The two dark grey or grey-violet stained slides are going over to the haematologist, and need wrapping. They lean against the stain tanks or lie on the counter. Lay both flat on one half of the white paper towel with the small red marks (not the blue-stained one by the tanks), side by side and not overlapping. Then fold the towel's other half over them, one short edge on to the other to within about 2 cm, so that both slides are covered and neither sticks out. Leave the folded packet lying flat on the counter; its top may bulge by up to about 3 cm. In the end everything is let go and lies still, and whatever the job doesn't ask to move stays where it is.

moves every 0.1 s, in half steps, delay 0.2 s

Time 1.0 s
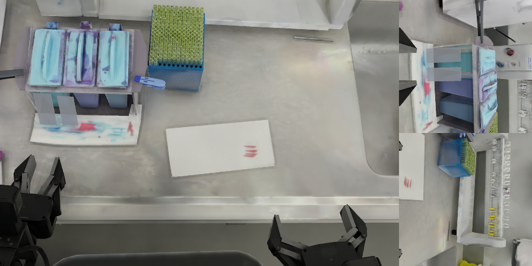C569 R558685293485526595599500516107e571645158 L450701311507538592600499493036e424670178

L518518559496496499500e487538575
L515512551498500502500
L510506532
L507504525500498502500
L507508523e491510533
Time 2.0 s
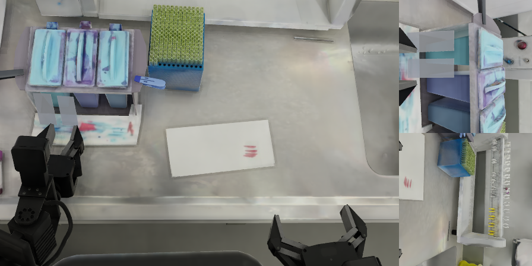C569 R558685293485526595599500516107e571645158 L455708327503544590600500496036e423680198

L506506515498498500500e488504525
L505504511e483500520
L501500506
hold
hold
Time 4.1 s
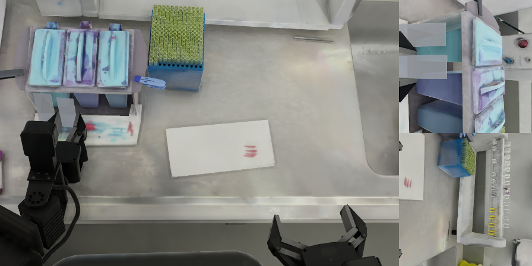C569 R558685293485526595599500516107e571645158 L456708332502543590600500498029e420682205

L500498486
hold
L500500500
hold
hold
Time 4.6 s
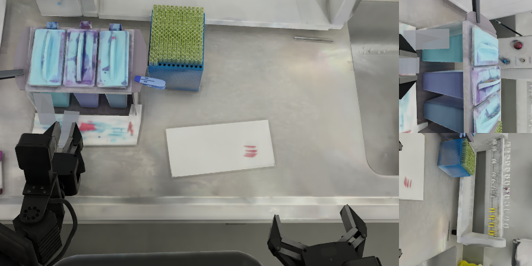C569 R558685293485526595599500516107e571645158 L456705327502544590600500498023e419680200

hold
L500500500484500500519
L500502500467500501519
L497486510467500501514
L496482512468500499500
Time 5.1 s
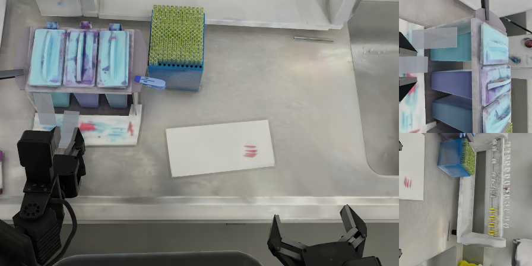C569 R558685293485526595599500516107e571645158 L456708325502556583600500498038e423682205

L496482512468498499500
L498482516468498499500e565514614
L500484516466498497500e509496624
L490490517464498501500
L488494510457500502500e308418626
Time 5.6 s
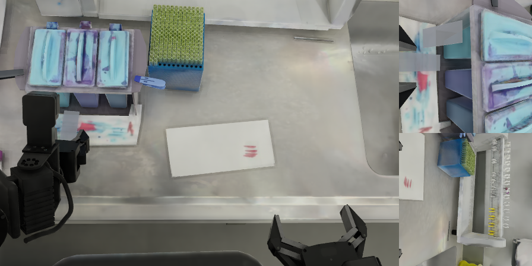C569 R558685293485526595599500516107e571645158 L457707324502577564600500497041e432685224

L483496506449500503500e245354644
L460510494442498512500e278334644
L439520491441496520500e352336631
L447508507453496518500e428368607
L473492516464500511500
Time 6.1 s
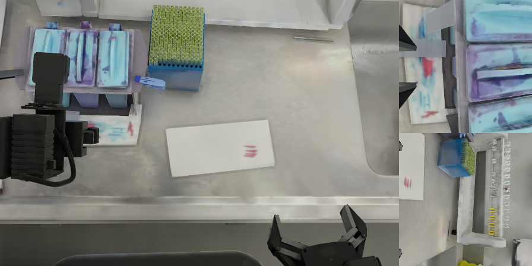C569 R558685293485526595599500516107e571645158 L458707323505596529600496497041e403666252

L488490514467500507500
L492492511467500505500
L494492511481500503500
L494492513
L499498504
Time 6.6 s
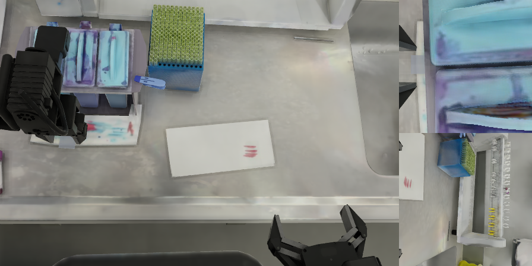C569 R558685293485526595599500516107e571645158 L455706324501600500600499498041e397646269

hold
hold
L500516500
L500528500
L500534498
L501522496e495478507
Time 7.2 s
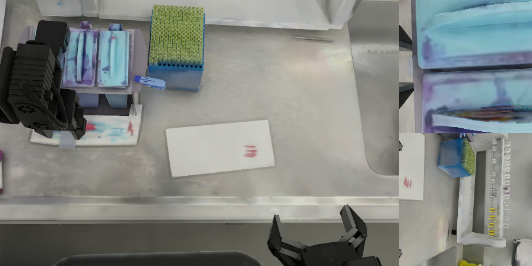C569 R558685293485526595599500516107e571645158 L455708325500600500600500498041e397644271

L501516496e490470511
L493510505
L497512504
L498516500
L500514498e497480508
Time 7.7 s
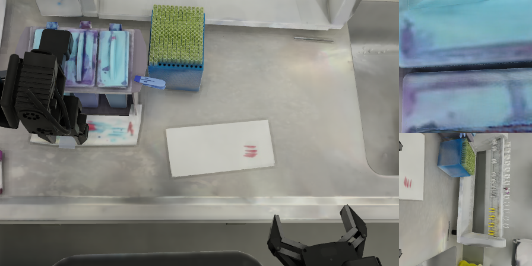C569 R558685293485526595599500516107e571645158 L455713325500600500600500498041e397642273

L500516498e497476510
L493510503
L497504504
L498504502
L498502502502500500478
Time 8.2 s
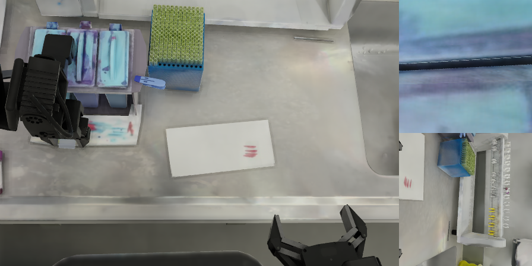C569 R558685293485526595599500516107e571645158 L456715324501600499600499497041e397640274

L498502502502500500478
L498502500500500500484
L494504499500500502491
L496504499500500502491
L498502500500500502492
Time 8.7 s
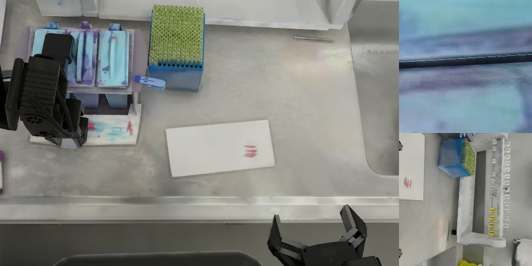C569 R558685293485526595599500516107e571645158 L456715325501600500600499497029e397640274

L498502500
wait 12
L498488498
L499474496
L501460494
L504450499e485462504
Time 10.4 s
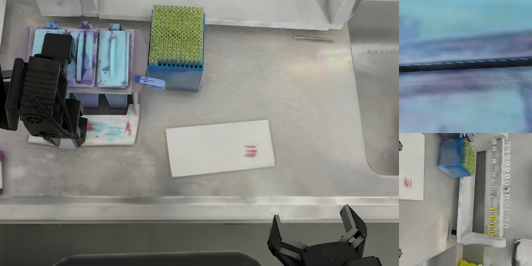C569 R558685293485526595599500516107e571645158 L455715324499600499600501497029e397639274

L504466503e489468505
L501482506
L504494503
L504496501
L504494501
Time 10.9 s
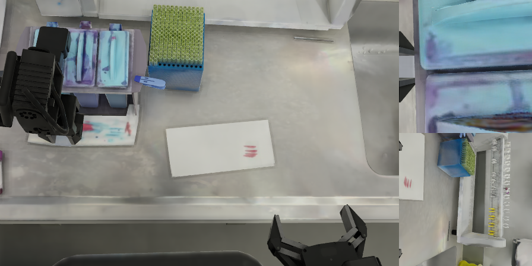C569 R558685293485526595599500516107e571645158 L455709324499600500600501497029e395635274

L504494501
L504496503
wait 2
L515492478
L530486458
L551488455499500496490
L564494465499498494490e508492511
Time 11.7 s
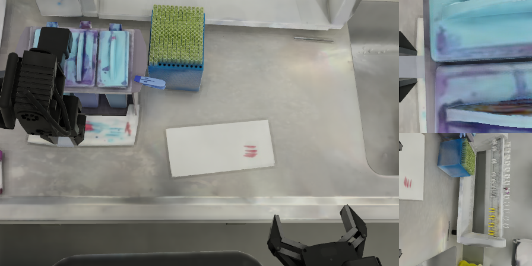C569 R558685293485526595599500516107e571645158 L458706320500600500600500498029e394635274

L571494470501496494490e515490520
L545494482
L547498495501500496490
L560502502499496494490
L577502501499496492490e542498534
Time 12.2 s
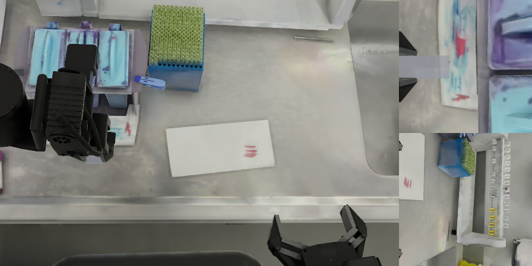C569 R558685293485526595599500516107e571645158 L471705315504600501600496501029e397634276

L555502500e530488529
L550500503500498498490
L564500507501494496490
L579502501501496492490
L555502498499498494490
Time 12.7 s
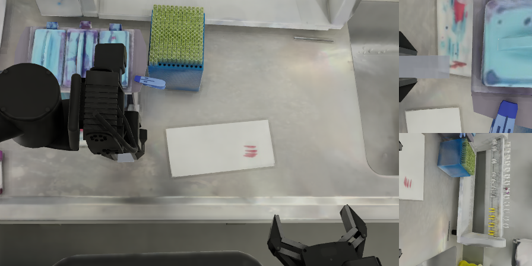C569 R558685293485526595599500516107e571645158 L485705316509600501599491505029e404634281

L553504499499498496490e535496521
L564504505501494494490e543496522
L576500505503496494490
L554500502
L555504500499498494490
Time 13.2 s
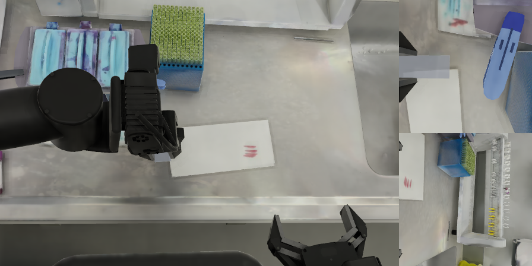C569 R558685293485526595599500516107e571645158 L503705317515599502598485509029e415636287

L556508502499496494490
L557508500499496494490
L546506501501496496490
L530504500
L520512499
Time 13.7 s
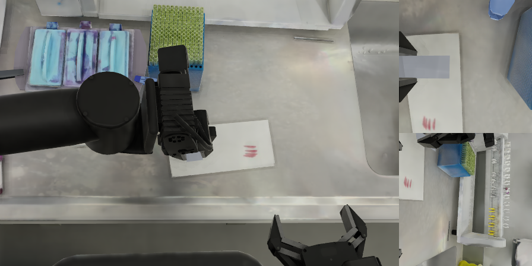C569 R558685293485526595599500516107e571645158 L515706318519598502597481512029e423638289

L512520500500500498490
L510522499
L507520497
L508516497
L507518497
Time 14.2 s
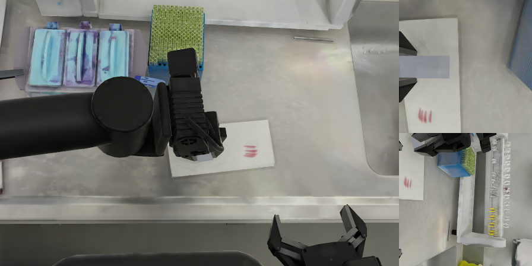C569 R558685293485526595599500516107e571645158 L519708318521598503597479513029e427640290

L507518497
L505516497
L505508497
L502504498
hold
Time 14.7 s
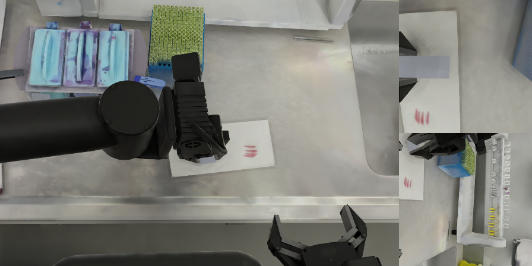C569 R558685293485526595599500516107e571645158 L521711318521598503597479513029e429641290

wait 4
L500508498500498500490
L503514496500496500490
L503510496500496500514
L501504496498498500509
L500500500500500500506
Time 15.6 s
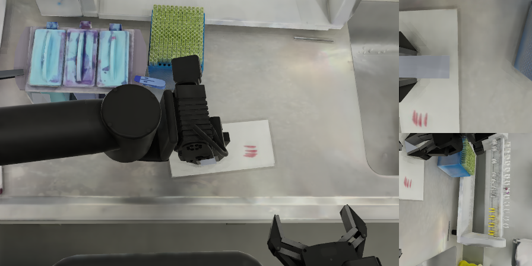C569 R558685293485526595599500516107e571645158 L521713318520598503597479515030e430642289

hold
hold
hold
L494476499
L486454498
L464444501512502502509
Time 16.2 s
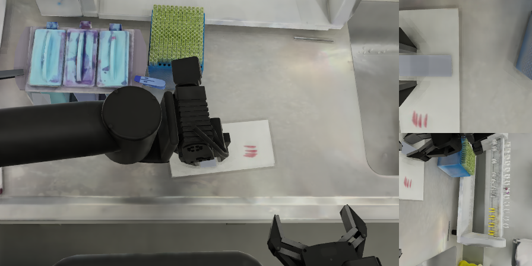C569 R558685293485526595599500516107e571645158 L521713317520598503597480515037e429642289

L441446500522504503509
L428460494525504506507
L424472493527504506500
L441482492522504505500
L438484493522504505500e444470482
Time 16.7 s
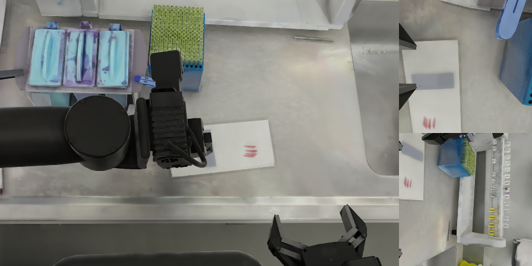C569 R558685293485526595599500516107e571645158 L508701316518596519598480508045e415636287

L432482496525506506500e439468477
L436484497523504507500
L438490497522504505500
L432494498523504505500
L431498500521502507500
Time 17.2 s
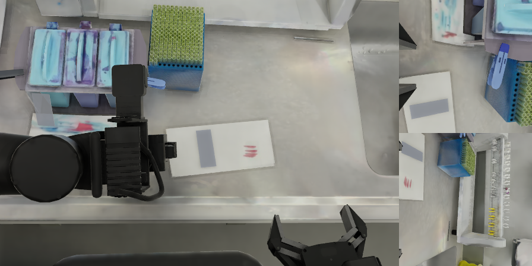C569 R558685293485526595599500516107e571645158 L495698315515592536599484501045e403632281

L433502501521500507500
L429502504527500506500
L445506500518498505500
L444514498516496504500
L436510509527496506500
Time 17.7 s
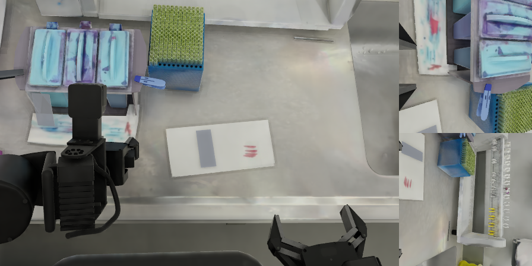C569 R558685293485526595599500516107e571645158 L477697316511582556599490496045e390631270

L443518500518494505500
L446522498516494504500
L438518509525496506500
L441524504518494505500
L443526504516494504500
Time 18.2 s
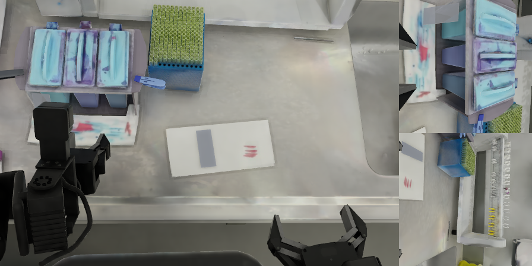C569 R558685293485526595599500516107e571645158 L464699320506566574600494497045e383633261

L446520509520496505500
L445524504515494506500
L459520502510496503500
L469514504510498501500e491512475
L471512504510498501500e493512477
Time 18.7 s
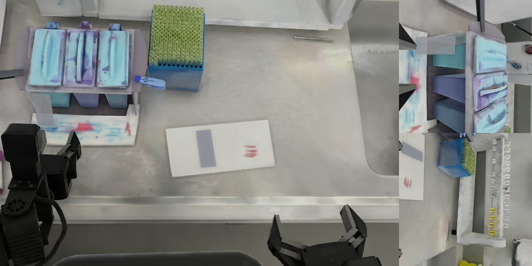C569 R558685293485526595599500516107e571645158 L452703322501555583600498500045e379635253

L474512500506496503500
L480510501504498503500
L483506504506498501500
L484506502506498501500
L484508500504498501500
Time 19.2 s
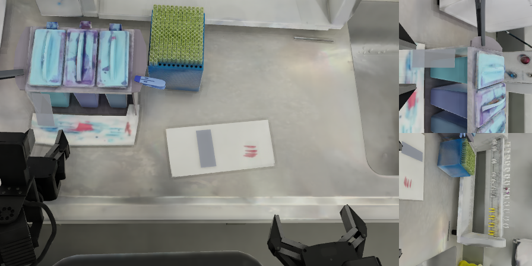C569 R558685293485526595599500516107e571645158 L447704323500549587600499501045e378636250

L484508502504498503500
L490506501
L496502499
hold
hold
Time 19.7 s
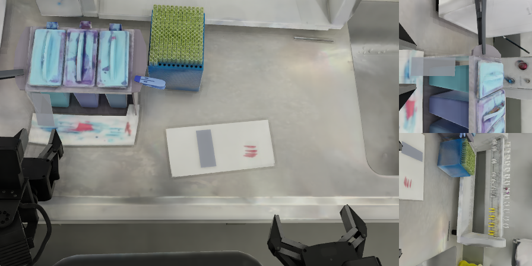C569 R558685293485526595599500516107e571645158 L445706324498547589600500502045e378637249

L497510518498504498500
L497516532494508497500
L495512538496506497500
L497506534500504498500
L498508526500504500500
L499506520
